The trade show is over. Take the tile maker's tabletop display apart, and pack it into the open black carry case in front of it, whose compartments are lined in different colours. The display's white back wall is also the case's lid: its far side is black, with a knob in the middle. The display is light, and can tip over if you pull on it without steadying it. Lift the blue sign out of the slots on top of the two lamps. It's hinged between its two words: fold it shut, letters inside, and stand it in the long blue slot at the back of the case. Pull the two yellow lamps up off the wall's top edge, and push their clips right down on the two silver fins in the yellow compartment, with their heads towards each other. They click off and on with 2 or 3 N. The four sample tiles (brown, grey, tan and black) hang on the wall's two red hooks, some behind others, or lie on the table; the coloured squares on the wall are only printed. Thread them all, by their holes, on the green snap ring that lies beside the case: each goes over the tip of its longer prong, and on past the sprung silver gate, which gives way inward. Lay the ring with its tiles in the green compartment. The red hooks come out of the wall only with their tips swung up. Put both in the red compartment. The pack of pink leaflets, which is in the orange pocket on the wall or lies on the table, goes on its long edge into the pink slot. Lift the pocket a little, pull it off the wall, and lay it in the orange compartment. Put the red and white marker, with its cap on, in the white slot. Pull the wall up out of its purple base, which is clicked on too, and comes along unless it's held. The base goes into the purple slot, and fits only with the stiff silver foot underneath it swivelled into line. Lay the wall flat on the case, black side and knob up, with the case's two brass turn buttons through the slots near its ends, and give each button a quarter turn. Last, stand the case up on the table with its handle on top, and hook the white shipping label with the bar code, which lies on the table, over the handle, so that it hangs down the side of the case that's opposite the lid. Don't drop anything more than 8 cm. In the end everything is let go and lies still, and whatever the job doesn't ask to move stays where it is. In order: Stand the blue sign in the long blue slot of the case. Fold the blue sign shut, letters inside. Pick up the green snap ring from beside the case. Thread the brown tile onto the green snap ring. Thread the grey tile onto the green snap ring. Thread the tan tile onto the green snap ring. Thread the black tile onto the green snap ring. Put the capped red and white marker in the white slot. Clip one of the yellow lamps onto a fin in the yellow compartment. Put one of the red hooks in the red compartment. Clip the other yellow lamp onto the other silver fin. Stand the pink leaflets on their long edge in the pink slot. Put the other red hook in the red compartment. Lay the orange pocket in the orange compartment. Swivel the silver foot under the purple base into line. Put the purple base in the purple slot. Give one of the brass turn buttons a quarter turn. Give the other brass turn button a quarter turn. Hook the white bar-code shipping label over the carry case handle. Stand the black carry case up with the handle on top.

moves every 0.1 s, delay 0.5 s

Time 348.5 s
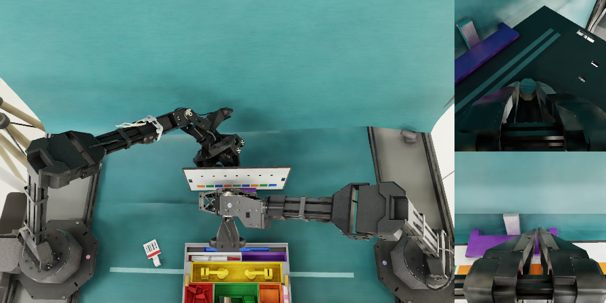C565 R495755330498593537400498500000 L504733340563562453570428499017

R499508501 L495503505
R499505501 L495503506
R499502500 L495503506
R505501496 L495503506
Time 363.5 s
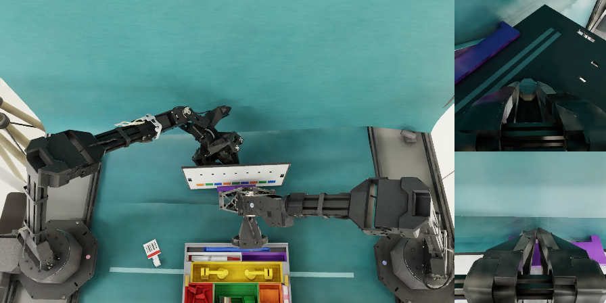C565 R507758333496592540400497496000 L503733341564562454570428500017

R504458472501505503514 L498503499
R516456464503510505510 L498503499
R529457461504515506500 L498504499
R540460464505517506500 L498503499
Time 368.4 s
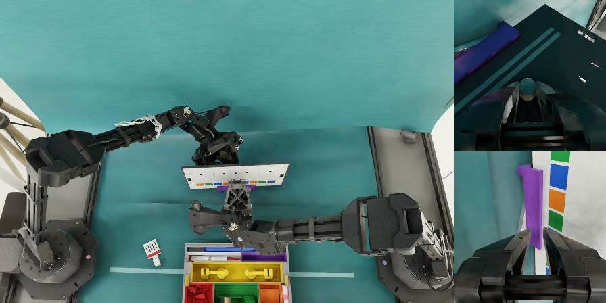C565 R502746332500572569499431572013 L503733342564562454570428500017

L498503499
L498503499
R515496499500498498487 L498503499
R529492499500496497487 L498504499
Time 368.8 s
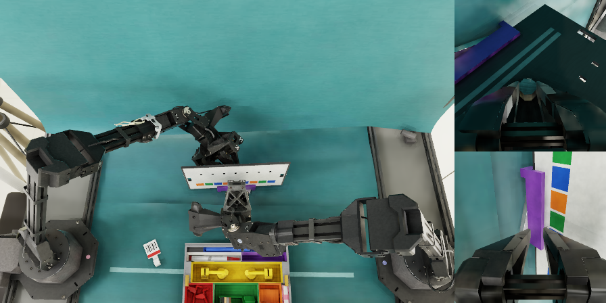C565 R501746331499572569499431572013 L503733342564562454570428500017

R540487499499495496500 L498504499
R529487499499496498500 L498504499
R531488500499496497500 L498504499
R536488500499495497500 L498503499
R543486501499494496500 L498503499
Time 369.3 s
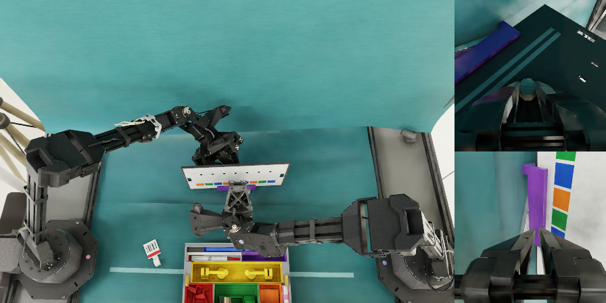C565 R505747331500572569496431572000 L503733342564562454570428500017

R533489502500496497500 L498503499
R534490503500496496500 L498504499
R539491502499494494500 L498504499
R543488502498493494500 L498503499
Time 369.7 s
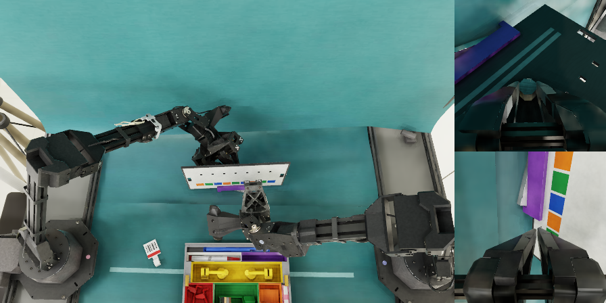C565 R515743329498573568490432573000 L503733342564562454570428500017

R537489502498489491500 L498503499
R530491500497486489500 L498503499
R520494499497484487500 L498504499
R513496499496483487500 L498503499
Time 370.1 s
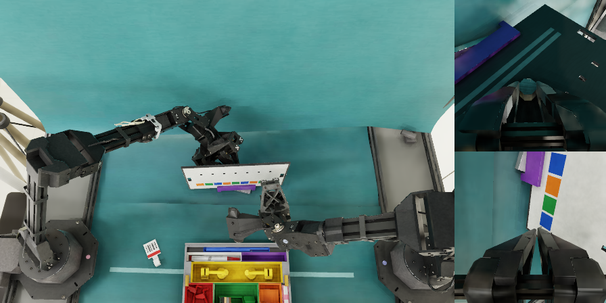C565 R526739329496574568482433572000 L503733342564562454570428500017

R508498499496483487500 L498504499
R504499499496484487500 L498503499
R501500498496484487500 L498503499
R498499498496483487500 L498504499
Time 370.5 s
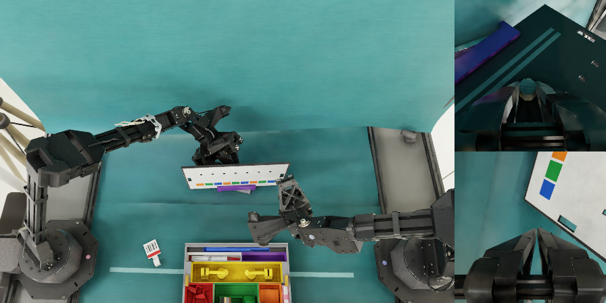C565 R535734328492576565462438568000 L503733342564562454570428500017

R494497499496483488500 L498503499
R492497499496484488500 L498504499
R490497499496484489500 L498504499
R489500499496484488500 L498503499
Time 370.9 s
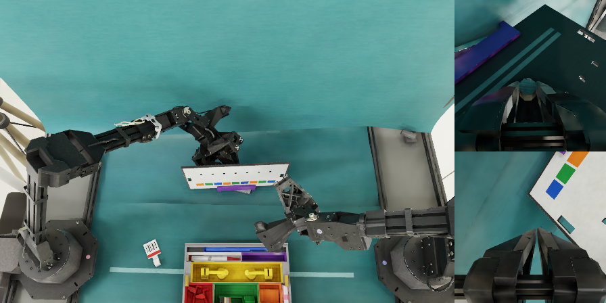C565 R536733327491580559437449559000 L503733342564562454570428500017

R488503500496484487500 L498503499
R487506499496483487500 L498504499
R482508499496483487500 L497504499
R478511499496484487500 L498503499
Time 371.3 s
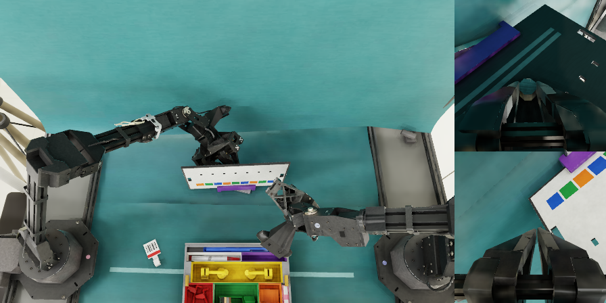C565 R533731326490584554419462544000 L503733342564562454570428500017

R472515500496485488500 L498503499
R467519500496486488500 L498503498
R472518500497489490500 L498503499
R473520501497491492500 L498504499
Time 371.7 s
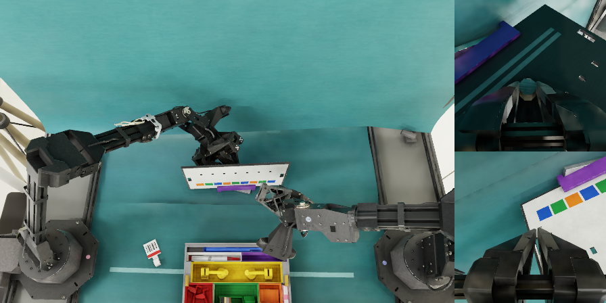C565 R527731325491587548406477524000 L503733342564562454570428500017

R473521502497491493500 L498503499
R475521501498492493500 L498504499
R479517501498494495500 L498504499
R489511501498496496500 L498503499
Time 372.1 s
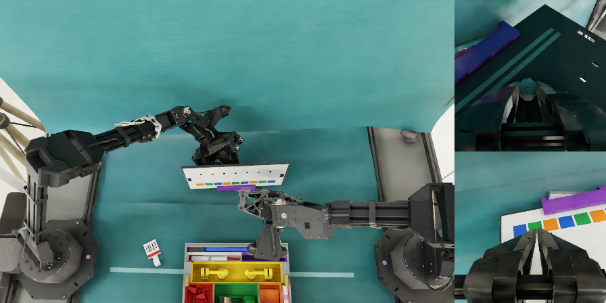C565 R517736324495590544401490507000 L503733342564562454570428500017

R495511503499498498500 L498504499
R498512505 L498503499
R499514506 L498503499
R500511506 L498503499
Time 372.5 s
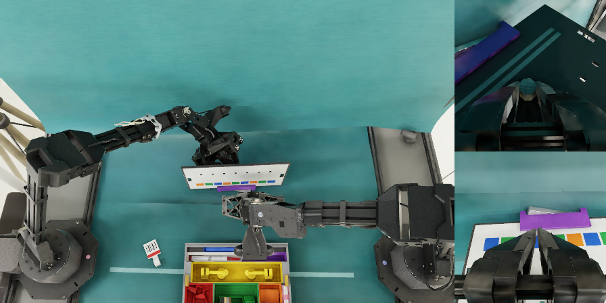C565 R508742325497591542400498498000 L503733342564562454570428500017

R501510507 L498503499
R501510508 L498503499
R501510507 L498504499
R501510507 L498503499
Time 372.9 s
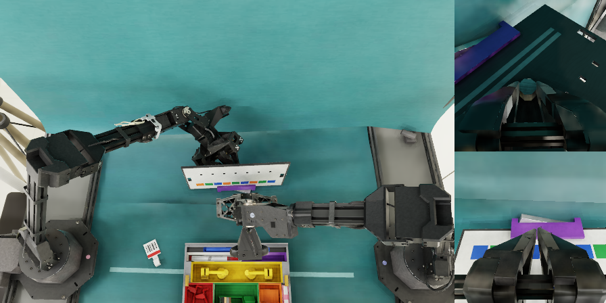C565 R506746325497591541400499495000 L503733342564562454570428500017

R502507506 L498503499
R502504505 L498503499
R502502504 L498503499
R502502503 L498503499
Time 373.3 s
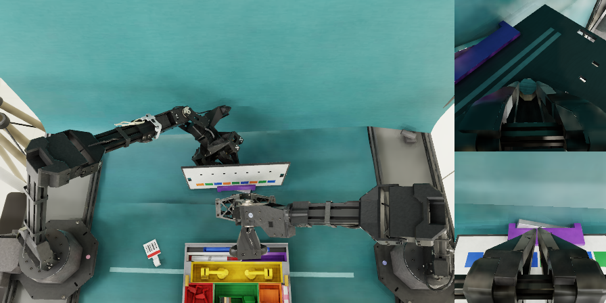C565 R506749326497591541400499495000 L503733342564562454570428500017

R502502503 L498503499
R502502504 L498504499
R502501503 L498504499
R501501502 L498503499
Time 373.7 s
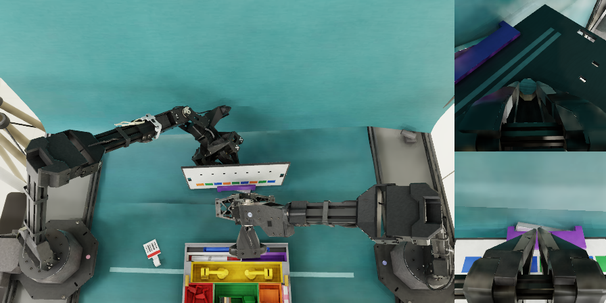C565 R506750327497591541400499495000 L503733342564562454570428500017

L498503499
L498503499
L498503499
L498503499
R499500501501506504514 L498503499
R498499503502512509514 L498503499
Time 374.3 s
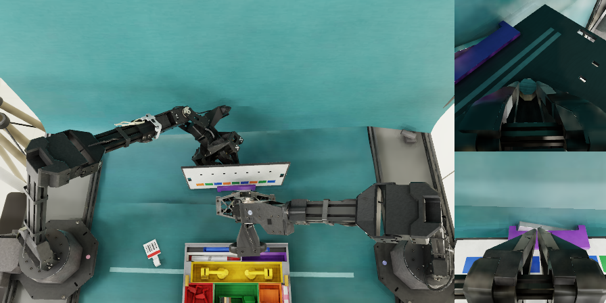C565 R506751328498591541400500496000 L503733342564562454570428500017

R498500504503516511510 L498503499
R500501503503517511500 L498503499
R501502502503517511500 L498503499
R501501502503517512500 L498504499
R501502501503516511500 L498504499
R500502500503516511500 L498503499
R499501499503516511500 L498503499
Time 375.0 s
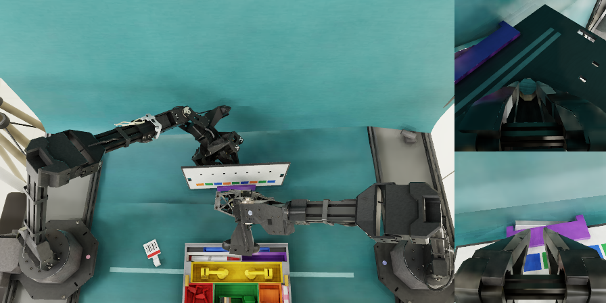C565 R504750329494589545402486514013 L503733342564562454570428500017

R500502499503516511500 L498503499
R501503499503516511500 L498503499
R500503499503516511500 L498503499
R500504500503516510500 L497503499
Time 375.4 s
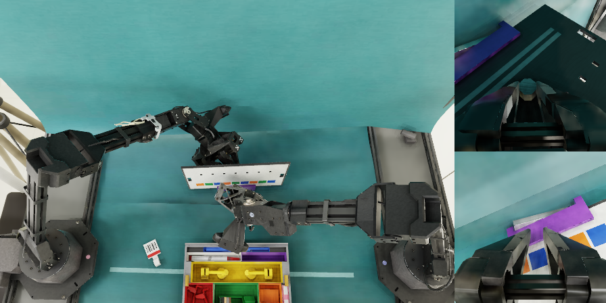C565 R504750332491586550411471536013 L503733342564562454570428500017

R500504499503516510500 L498503499
R499502500504516511500 L498503499
R497500500504516512500 L498503498
R497499501504517512500 L498504499
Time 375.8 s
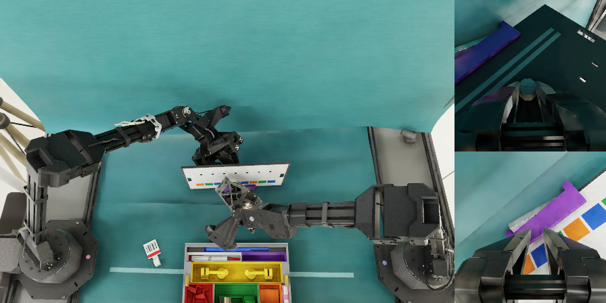C565 R503749333490583555427456553013 L503733342564562454570428500017

R496498502504517512500 L498504499
R497498503504517512500 L498503499
R497499503504517513500 L498503499
R498498504503516511500 L498503499
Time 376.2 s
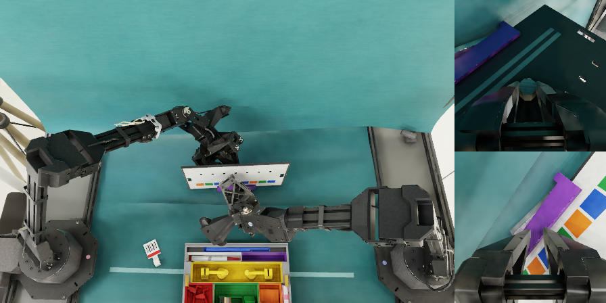C565 R503751334491579560447445565013 L503733342564562454570428500017

R497498502503513509500 L498503499
R497497502503511508500 L498504499
R498497502503511508500 L498504499
R498500501502509507500 L498503499
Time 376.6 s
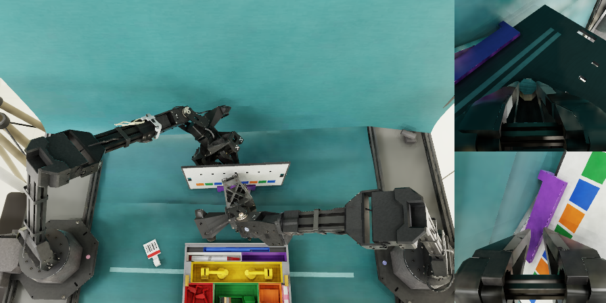C565 R502751335494576565471436571013 L503733342564562454570428500017

R498501501502507505500 L498503499
R498501500502503503500 L498503499
R498499499 L498503499
R498499499 L498500499
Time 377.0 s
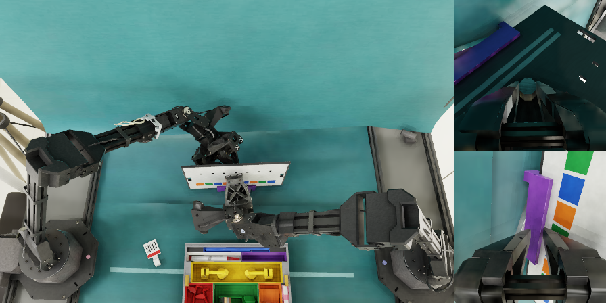C565 R501751336497573568489432573013 L503733342564562454570428500017

R498499499 L499497499
R498499499 L499495499
R498499498 L500492500500500500490
L500488500
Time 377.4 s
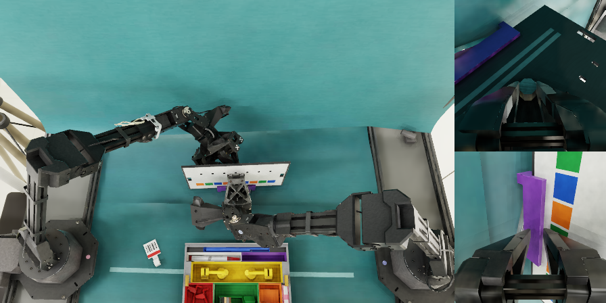C565 R501751337498572569496431572013 L503733342564562454570428500017

L501483500
L500479499
L501476499
L503474500
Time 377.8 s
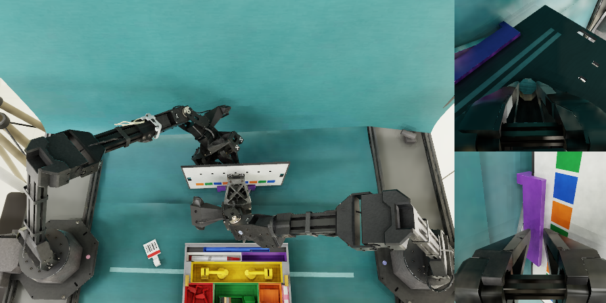C565 R501751337498572569496431572013 L503733342563563454570429500017

L504474501501499497490
L505471501502499496490
L505470501502500495490
L506468501502500495490
